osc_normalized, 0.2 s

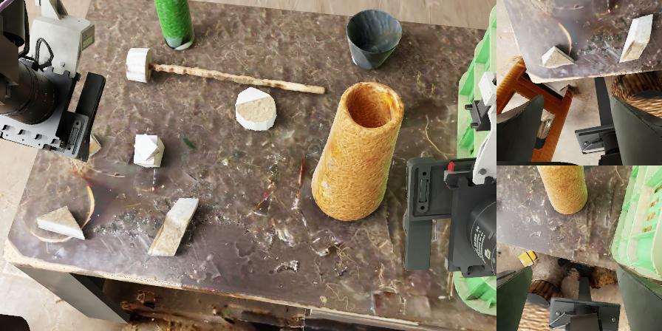R 197 -194 347, 73 8 -68, 9 -100 -2, 87. L 332 250 237, 32 -7 -94, -28 -96 -2, 69. Camera -3 -17 868, 44 4 -90, 2 -100 -3

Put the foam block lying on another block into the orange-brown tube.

[-0.113, -0.021, 0.050, 0.012, -0.128, 0.042, -1.00, 0.094, -0.051, -0.116, 0.020, 0.041, -0.135, -0.52]
